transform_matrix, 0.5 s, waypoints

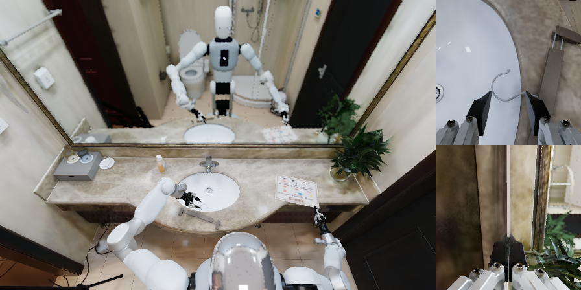R 529 -601 1, 100 8 1, -1 0 100, 3. L 508 181 53, -2 -63 -78, -100 3 0, 46. Camera -86 67 1302, 67 0 -74, 1 -100 1
right matrix: -0.078 -0.006 0.997 0.529 0.997 0.000 0.078 -0.601 0.000 1.000 0.006 0.001; gripper: 0.003
left matrix: -0.019 -1.000 -0.016 0.508 -0.776 0.025 -0.630 0.181 0.630 0.001 -0.776 0.053; gripper: 0.046

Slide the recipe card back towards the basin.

right matrix: 0.126 -0.002 0.992 0.459 0.992 -0.001 -0.126 -0.441 0.002 1.000 0.002 0.011; gripper: 0.000
left matrix: -0.019 -1.000 -0.016 0.508 -0.778 0.025 -0.628 0.181 0.628 0.001 -0.778 0.053
